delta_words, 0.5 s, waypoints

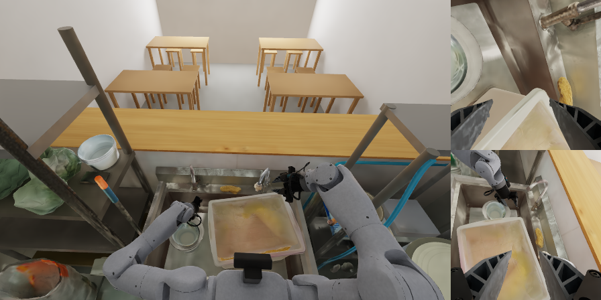R 205 703 477, -56 73 39, 22 -32 92, 33. L -153 1092 587, 23 82 52, 39 -57 73, 69. Camera 1457, 0 71 70, 100 0 0

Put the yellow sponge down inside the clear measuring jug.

R tipaway 0 open 1 L right 127 up 50 away 68 cw 1 tipright 4 open 1
